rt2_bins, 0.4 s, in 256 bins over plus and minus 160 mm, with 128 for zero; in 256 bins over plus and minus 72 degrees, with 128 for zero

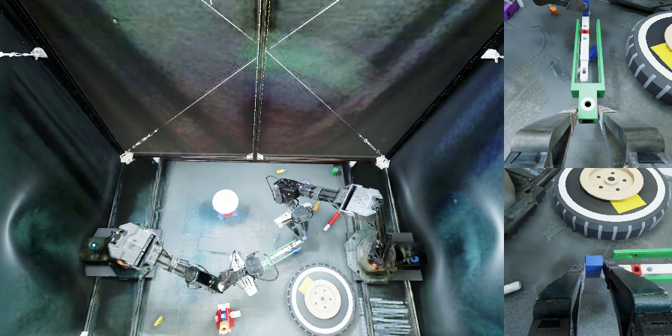R 56 -187 96, -75 -43 -50, -49 87 -1, 18. L -51 -27 74, 39 -69 -61, -87 -50 0, 19. Camera -213 27 1238, 44 -1 -90, 1 -100 2

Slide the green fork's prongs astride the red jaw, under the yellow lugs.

0 120 136 129 128 128 128 255 128 128 128 128 128 128 255
